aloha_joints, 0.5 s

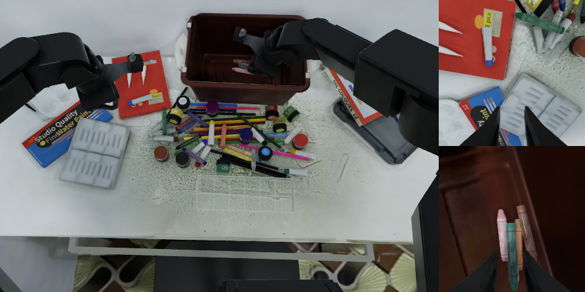R joints -78 14 107 -46 -71 32 32, 607 -46 38, 25 38 -89, 94 -32 12, 27. L joints 78 -53 -90 86 76 -33 -72, 456 282 121, 4 -9 -100, -92 -40 0, 25. Camera 138 47 731, 33 -1 -94, 0 -100 1
[1.354, -0.920, -1.570, 1.495, 1.332, -0.570, -1.255, 0.25, -1.356, 0.240, 1.872, -0.796, -1.247, 0.552, 0.553, 0.27]

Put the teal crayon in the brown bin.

[1.354, -0.920, -1.570, 1.495, 1.332, -0.570, -1.255, 0.26, -1.513, 0.384, 1.788, -1.070, -1.364, 0.500, 0.756, 0.28]
